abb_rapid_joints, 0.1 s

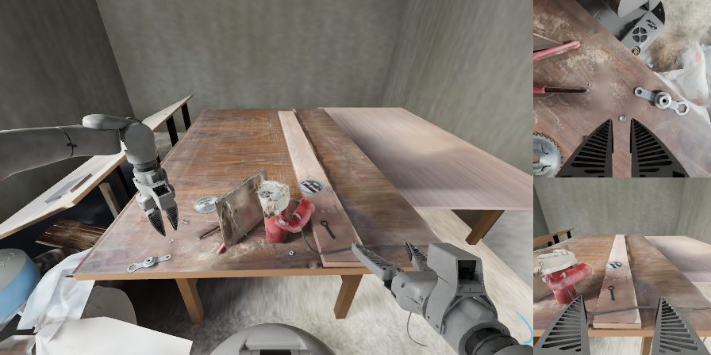R joints -142 4 8 -166 5 -25 8, 220 -247 190, 93 3 -36, 2 -100 -3, 119. L joints -10 59 92 -75 9 -29 -77, 398 353 68, 0 0 -100, -69 73 0, 29. Base. Camera -116 26 603, 84 0 -54, -1 -100 0
T_ROB_R: MoveAbsJ [-142.4,4.3,7.8,-165.8,5.1,-24.6,7.7], vmax, fine, tool0;
T_ROB_R: g_MoveTo 119.1;
T_ROB_L: MoveAbsJ [-10.3,59.0,91.9,-75.1,8.6,-29.5,-77.2], vmax, fine, tool0;
T_ROB_L: g_MoveTo 29.2;
Set_base [0.0,0.0,0.0];

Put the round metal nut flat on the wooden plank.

T_ROB_L: MoveAbsJ [-9.9,58.3,92.2,-73.4,9.0,-30.3,-75.9], vmax, fine, tool0;
T_ROB_L: g_MoveTo 29.5;
